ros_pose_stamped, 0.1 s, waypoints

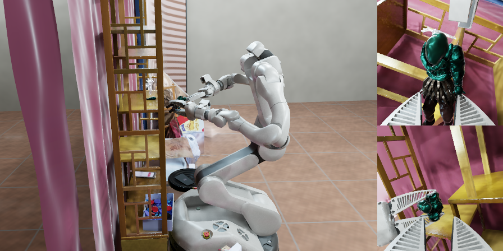R 347 -158 644, 80 58 -18, 52 -80 -29, 42. L 443 -78 630, 71 -71 -1, -26 -25 -93, 51. Camera 539 1724 1172, -10 -93 -34, -99 10 0
right_pose: {position: {x: 0.3468, y: -0.1584, z: 0.6436}, orientation: {x: -0.757, y: -0.123, z: -0.574, w: 0.287}}
right_gripper: {position: 0.0418}
left_pose: {position: {x: 0.4428, y: -0.0779, z: 0.6298}, orientation: {x: -0.388, y: 0.595, z: -0.689, w: 0.147}}
left_gripper: {position: 0.0515}

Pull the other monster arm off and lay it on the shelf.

right_pose: {position: {x: 0.3473, y: -0.1491, z: 0.6424}, orientation: {x: -0.757, y: -0.124, z: -0.575, w: 0.287}}
right_gripper: {position: 0.0430}
left_pose: {position: {x: 0.4443, y: -0.0764, z: 0.6332}, orientation: {x: -0.390, y: 0.593, z: -0.689, w: 0.146}}
left_gripper: {position: 0.0103}
